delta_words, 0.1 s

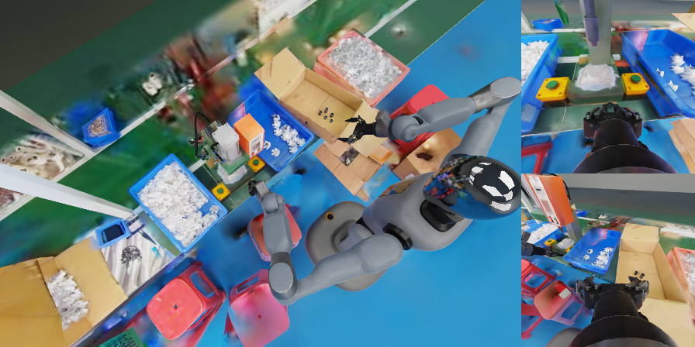R 386 1153 564, -63 71 31, 45 0 90, 103. L -49 1358 360, -36 77 53, 83 0 56, 18. Camera 1373, 0 96 29, 100 0 0

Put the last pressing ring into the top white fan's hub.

R right 0 open 1 L right 7 up 25 tipaway 0 close 18
